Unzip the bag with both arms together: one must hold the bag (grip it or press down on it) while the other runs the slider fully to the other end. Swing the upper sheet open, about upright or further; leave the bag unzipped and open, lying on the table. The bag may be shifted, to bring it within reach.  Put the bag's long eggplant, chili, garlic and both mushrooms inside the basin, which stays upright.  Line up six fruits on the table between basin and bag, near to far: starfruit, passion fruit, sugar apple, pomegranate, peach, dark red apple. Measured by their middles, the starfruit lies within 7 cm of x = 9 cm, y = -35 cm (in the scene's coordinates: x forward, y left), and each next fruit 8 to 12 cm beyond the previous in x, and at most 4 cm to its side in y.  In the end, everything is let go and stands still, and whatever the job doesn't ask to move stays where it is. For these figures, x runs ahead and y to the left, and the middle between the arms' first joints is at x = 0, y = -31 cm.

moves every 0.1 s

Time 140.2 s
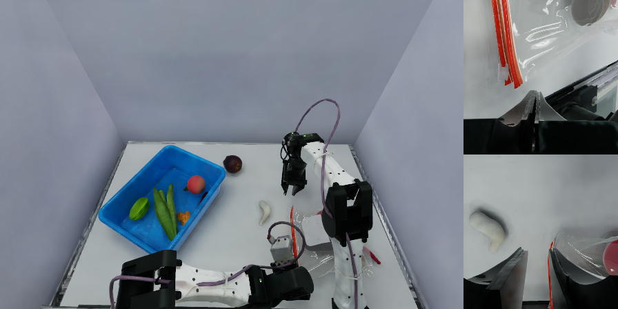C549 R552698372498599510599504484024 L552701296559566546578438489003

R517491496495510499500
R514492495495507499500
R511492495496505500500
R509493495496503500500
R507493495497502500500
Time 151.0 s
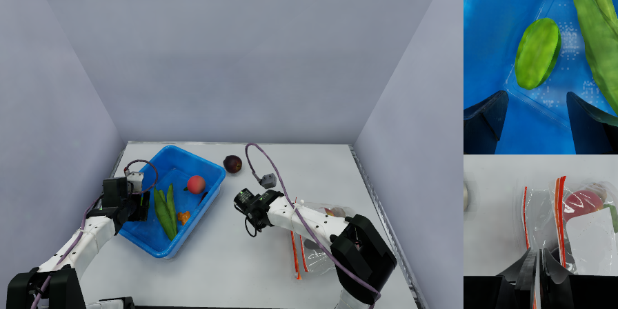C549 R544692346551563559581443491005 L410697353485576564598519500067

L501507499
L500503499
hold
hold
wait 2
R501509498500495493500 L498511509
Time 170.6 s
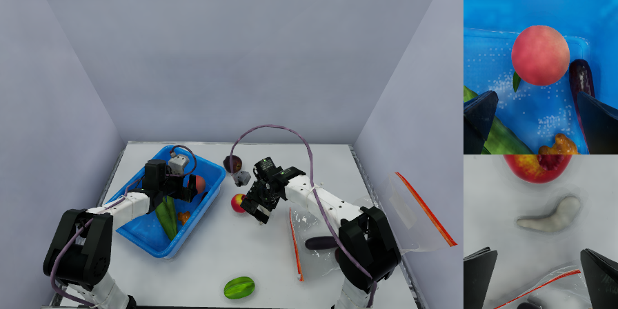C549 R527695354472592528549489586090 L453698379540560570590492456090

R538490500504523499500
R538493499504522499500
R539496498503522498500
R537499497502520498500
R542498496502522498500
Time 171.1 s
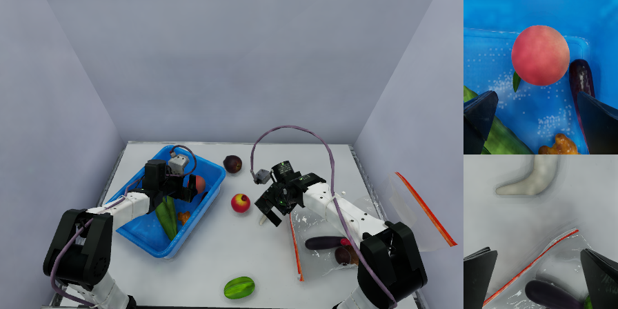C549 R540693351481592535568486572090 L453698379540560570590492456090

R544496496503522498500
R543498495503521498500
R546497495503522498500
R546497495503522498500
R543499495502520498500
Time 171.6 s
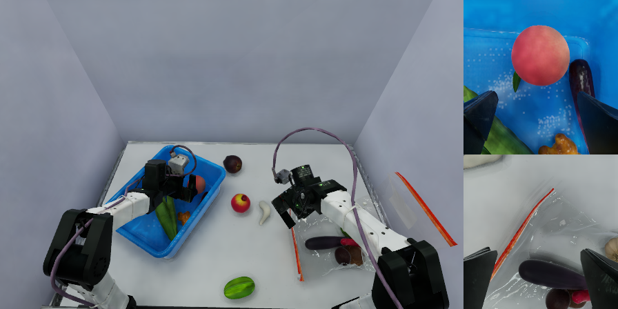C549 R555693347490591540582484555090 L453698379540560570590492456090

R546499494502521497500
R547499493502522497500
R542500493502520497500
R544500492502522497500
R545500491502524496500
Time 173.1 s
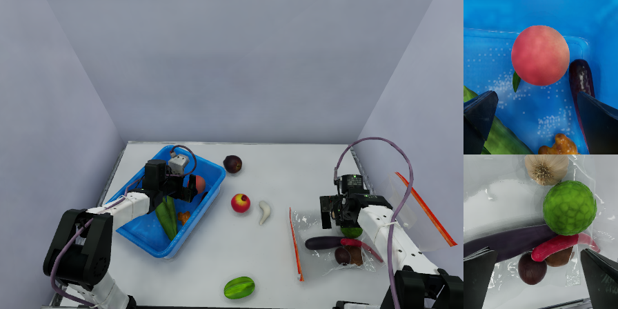C549 R591694338522589539598479494090 L453698379540560570590492456090

R520502500501504497500
R518502501501503497500
R516502501501502498500
R515502501
R515502500500502498500
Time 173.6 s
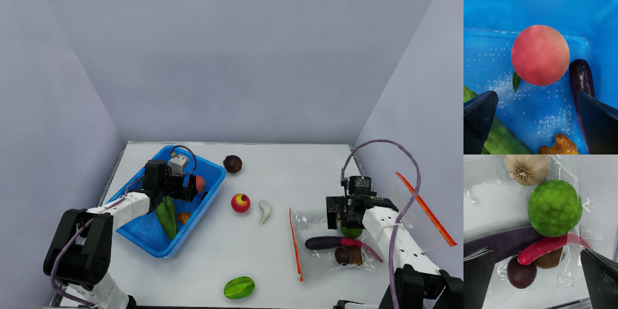C549 R596695338524589539597478491090 L453699379540560570590492456090

R513502500
R510501501
R508501501
R506502502
R505502501
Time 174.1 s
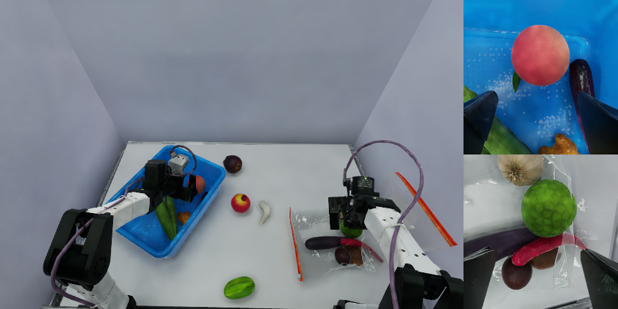C549 R598695337524589539597478490090 L453699379540560570590492456090

R505502501
R505502501
R505502501
R504502500
R502502500
R501502500
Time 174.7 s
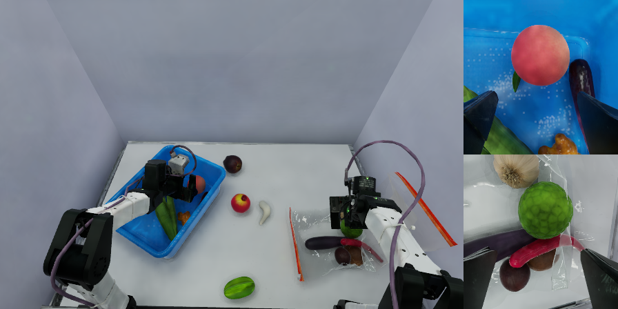C549 R599695338525588540597477490090 L453699379540560570590492456090

R501502500
hold
hold
hold
hold
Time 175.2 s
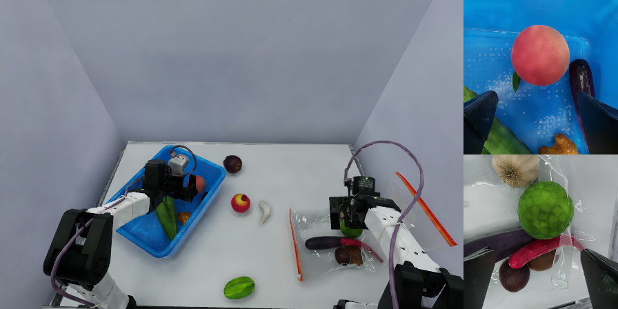C549 R599695338525589539597477490090 L453699379540560570590492456090

hold
hold
R505512505501502497500
R511524510501503494500
R513533513500503494500
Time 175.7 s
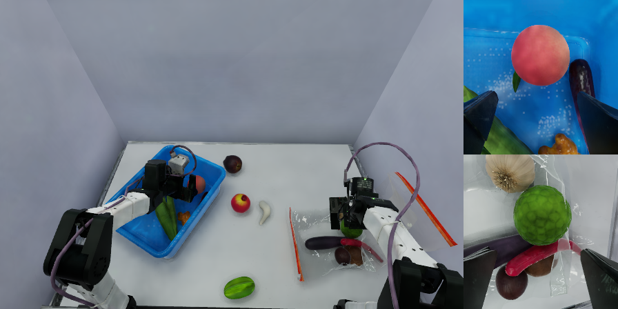C549 R600699339528588538596474488090 L453699379539560570590492456090

R513534514500503495500
R513527518503502497500
R514523520504501498500
R512517516504500499500
R509513512503500499500
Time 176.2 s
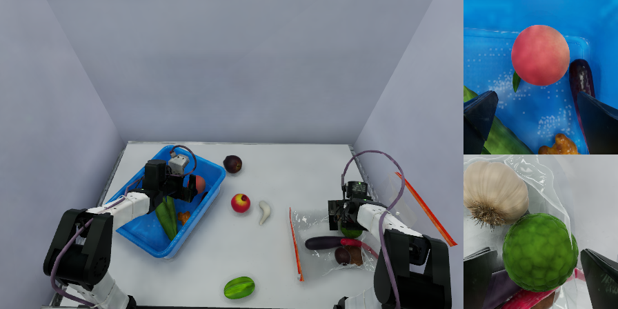C549 R605710343532588536595471487090 L453699379539560570590492456090

R504506507503499499500
R501502505
R500502502
R500502500
R499502499
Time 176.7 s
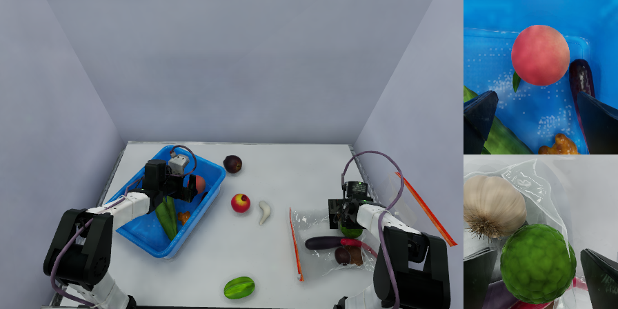C549 R606711345533586539595470486090 L453699379539560570590492456090

R499503498
R499502498499500501460
R499501499499500501460
R500500499500500501460
R500500499500500501460
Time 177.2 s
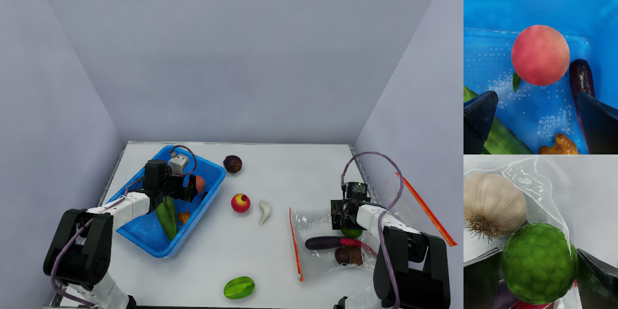C549 R606711345533587538595470486073 L453699379539560570590492456090

R491488499500498501460
R482476499500496501460
R476468499500494501490
R466462501501491500490
R460461505503490500490
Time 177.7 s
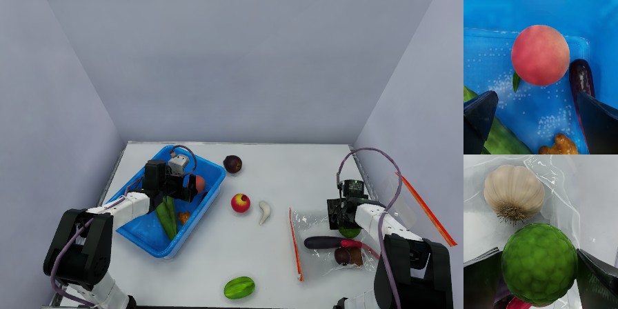C549 R600706344530587539595471493073 L453699379539560570590492456090

R459467503502490500490
R458471500501490500490
R458473499501489500490
R459473499502490500490
R457473500503490500490
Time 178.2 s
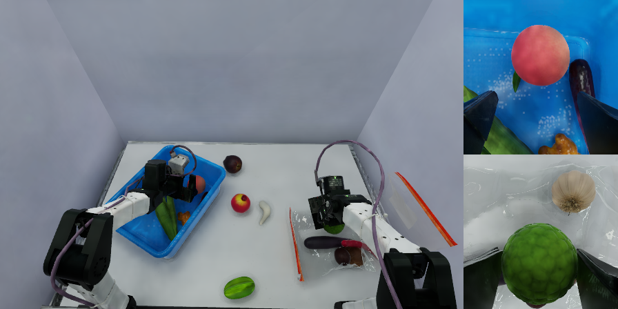C549 R583700344521588542595472511073 L453699379539560570590492456090

R457473501503491500490
R458474501503492500490
R457474501503492500490
R457475500504493500490
R458477499503493500490
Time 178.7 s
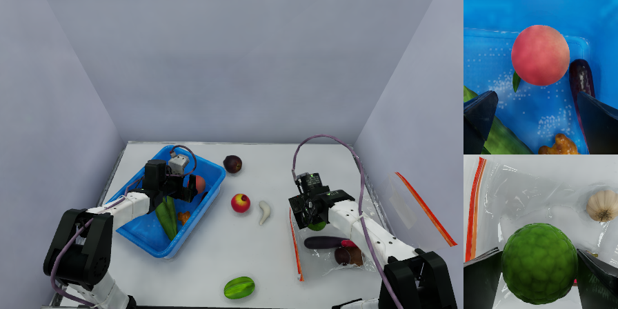C549 R566695344514588546592472526073 L453699379539560570590492456090

R457478499503493500490
R457479500502493499490
R459481500502494499490
R458483500501493499490
R458483498501494499490
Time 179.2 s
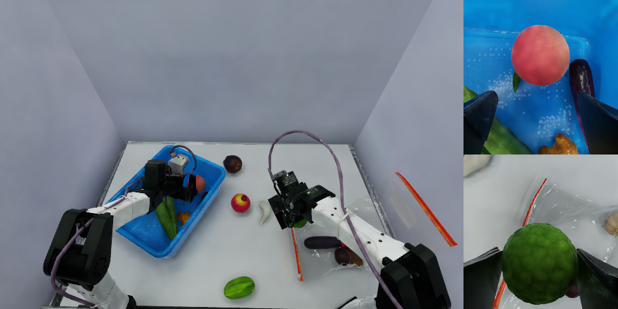C549 R549690344507587548588472538073 L453699379539560570590492456090

R459482499501494499490
R457482499502493499490 L504504506498497501500
R457484498501492499490 L509508511496493501500
R459485498501492499490 L513511515494491502500
R457488498501491500490 L512514514495492501500
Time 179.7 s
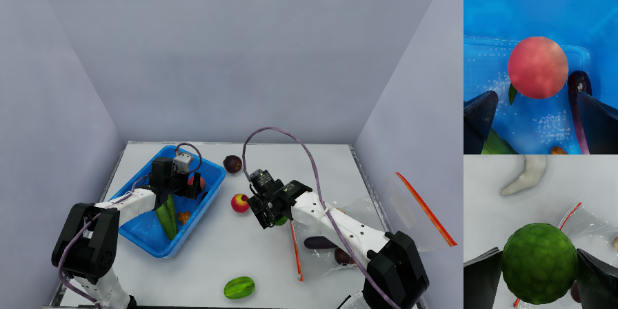C549 R532686345501587549582471549073 L457700383536561570591493459090

R456490498501490500490 L507515512496493500500
R457492498502489500490 L502515511497495500500
R455499498502488500490 L503514513498496499500
R455505499502486500490 L506510517
R456507501502485500490 L507507518
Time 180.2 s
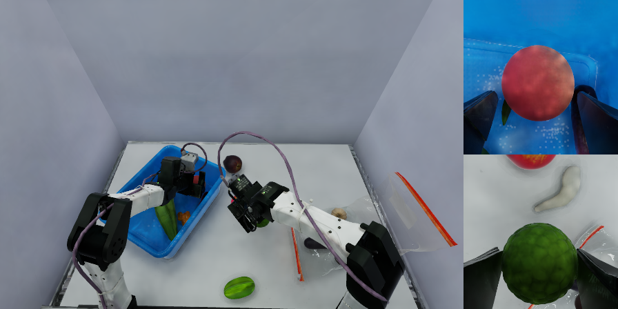C549 R517689343496588547573471561073 L459707387533565569593492463090

R458514503503485502490 L506505514
R460519503503486503490 L505502511
R463522503503487504490 L503500508
R471529501502488503490 L503498507
R479533499501489502490 L502497505
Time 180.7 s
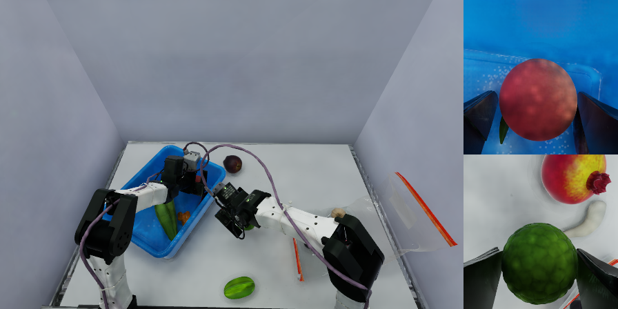C549 R507699344489588547564470571073 L460709390533565569593492463090

R484529499501490502490 L502497503
R484522500502492503490 L502497503
R484514501502493504490 L502497503
R485511500502494504490 L501498503
R488510499502495503490 L501499502
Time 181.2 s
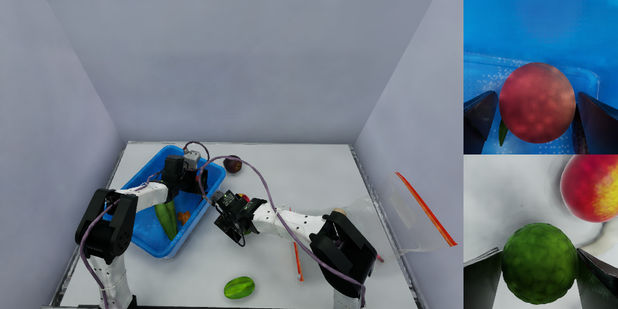C549 R506707345485587546559470575073 L461708391533564570593492464090

R490510498501495502490
R491510497501495502490
R491510497500495502490
R491509497500496502490
R491508498500496502490
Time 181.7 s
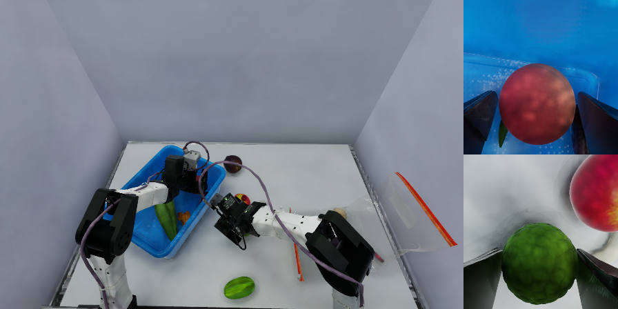C549 R505711344483587546557471577073 L461708391533564570593491464090

R492505498501497501490
R493503497
R494501497500498501517 L500500500500500501460
R495501497500498501517 L499500500500500501460
R495501496500498501516 L500500500500500501460
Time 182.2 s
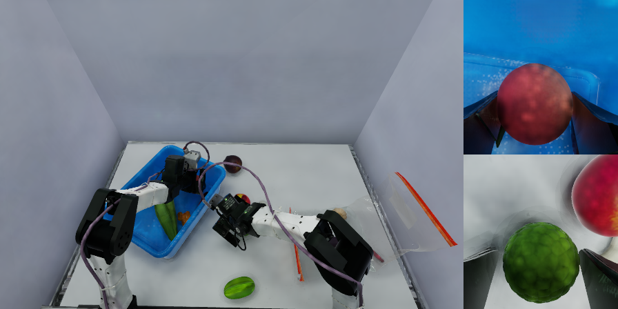C549 R504712345482587546557470577088 L461708391532564570593492464073

R495501496 L499500499500500500460
R495501496 L499499500500500500460
R495500497 L500499499500500500460
R497500498 L500499499
L500499499
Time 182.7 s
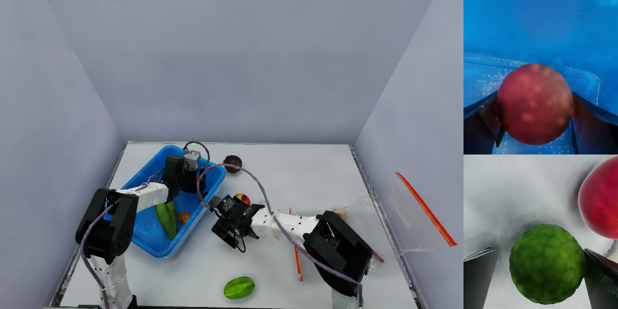C549 R503712344481587546556471578089 L461708391532564570593492465072

L500500499
R501493497 L495486495500499500490
R501486494 L491472491500497500490
R501482493 L488464489500495500490
R502475491 L488450486501493500490
R502467491 L489444485501492499490
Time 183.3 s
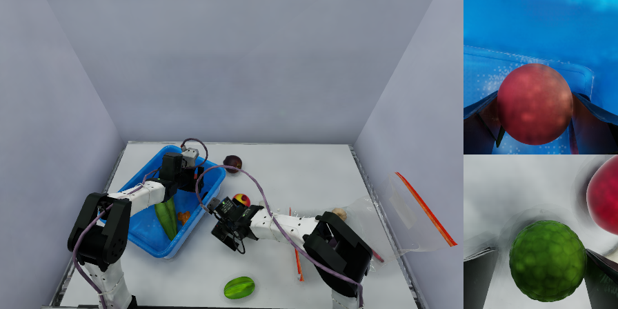C549 R503712341482588544554471579089 L459701389530564571594492467072

R501463493 L490449485500492499490
R515454487501505501500 L494445483500490499490
R531448482499509500500 L500443480499488500490
R544453481497513499500 L510445478498486500490
R552462482496516497500 L518448478499485500490
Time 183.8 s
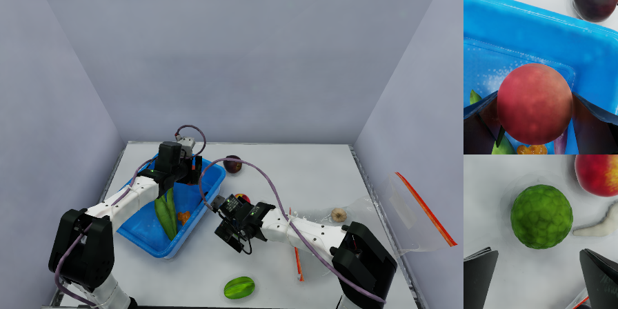C549 R508699335482588544556473578089 L461681385523563575597493477072

R552478484495516495500 L516459480499485500490
R558492485492518492500 L516472481497484500490
R561495485491519491500 L516478483497483500490
R562492485491519492500 L520478486498482500490
R547490488495515494500 L513485490499486500490
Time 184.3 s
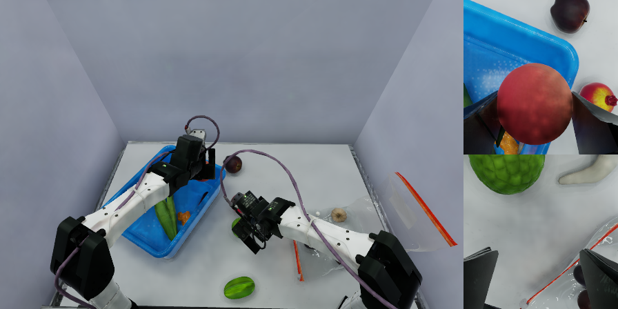C549 R525696331494593537567476570089 L473668379514562578599491489072

R547490487495514494500 L514494492498486501490
R548492486495514494500 L514503493496486502490
R556494486494515494500 L521504494496485503490
R548493488495513495500 L518502494497488502490
R546492487495512495500 L519502493498488502490
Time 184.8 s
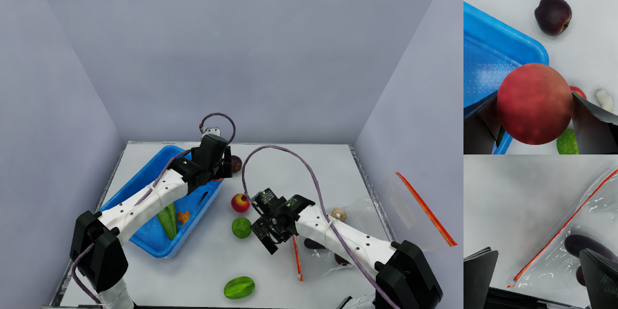C549 R539695328503595532575476561089 L485666377507562578600491498072

R546493486494512495500 L517503495498487502490
R553495484493513494500 L522503497498485502490
R545495485494511495500 L516505497498488503490
R544495484493510495500 L517510495498487503490
R544495483493510495500 L514513496498485504490
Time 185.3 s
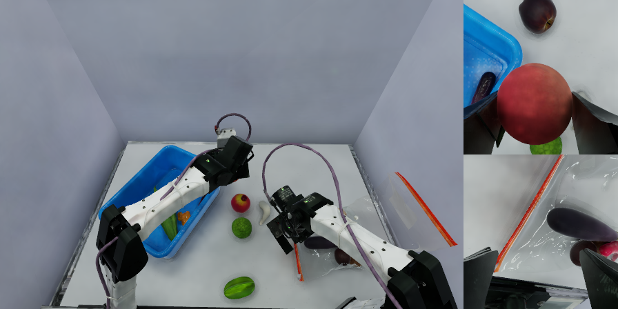C549 R553694325511596526582476551089 L497666376500563578599490508072

R552496482491513494500 L520512499498483503490
R542496483492510495500 L513512499498486504490
R541496482491511494477 L511521499498485504490
R543497481490512494477 L507528501498483505490
R544497481490514494483 L507526506499483505490
